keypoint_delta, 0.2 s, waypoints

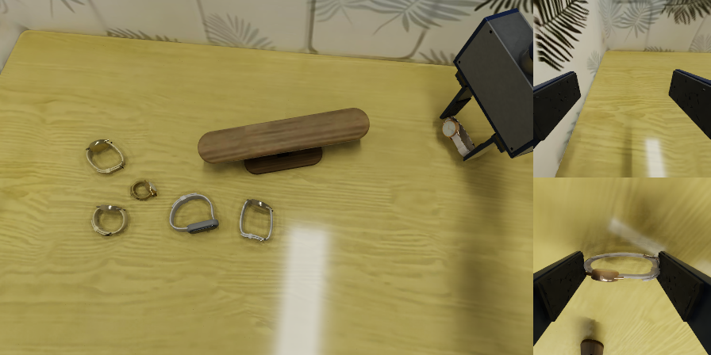R 278 513 290, -3 100 7, 31 8 -95, 68. L -480 419 168, 8 36 93, 100 -1 -8, 86. Camera 561, -4 92 39, 100 5 0

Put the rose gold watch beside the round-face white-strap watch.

R492501496504501492501499506 L501502498
